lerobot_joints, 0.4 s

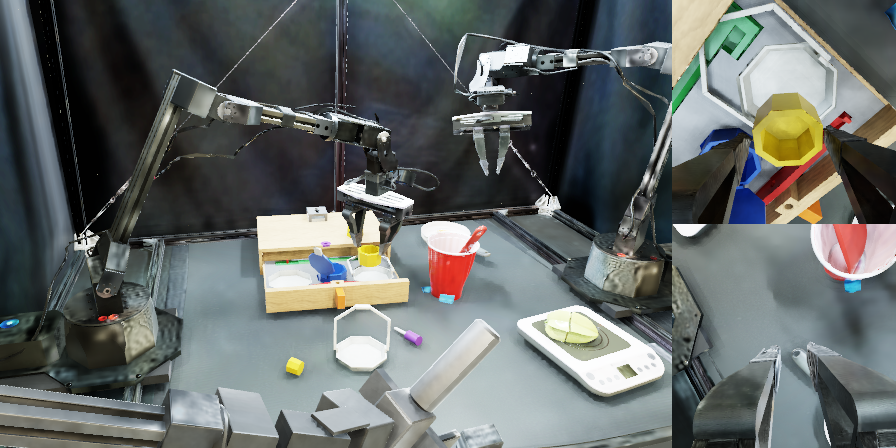R joints -55 -5 13 26 103 -114, 153 -248 226, -51 13 -85, 45 88 -13, 14. L joints 17 28 -13 2 73 -24, 136 7 89, 3 -2 -100, -78 -62 -1, 45. Camera -745 287 525, 90 -21 -39, -23 -97 1
{"right_j1.pos": -55.1, "right_j2.pos": -5.1, "right_j3.pos": 12.8, "right_j4.pos": 25.7, "right_j5.pos": 102.8, "right_j6.pos": -114.0, "right_grip.pos": 23, "left_j1.pos": 16.8, "left_j2.pos": 28.4, "left_j3.pos": -13.2, "left_j4.pos": 1.5, "left_j5.pos": 72.6, "left_j6.pos": -23.6, "left_grip.pos": 72}

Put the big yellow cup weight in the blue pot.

{"right_j1.pos": -55.1, "right_j2.pos": -5.1, "right_j3.pos": 12.8, "right_j4.pos": 25.7, "right_j5.pos": 102.8, "right_j6.pos": -114.0, "right_grip.pos": 24, "left_j1.pos": 19.2, "left_j2.pos": 16.2, "left_j3.pos": 0.5, "left_j4.pos": 1.8, "left_j5.pos": 69.6, "left_j6.pos": -22.7, "left_grip.pos": 53}
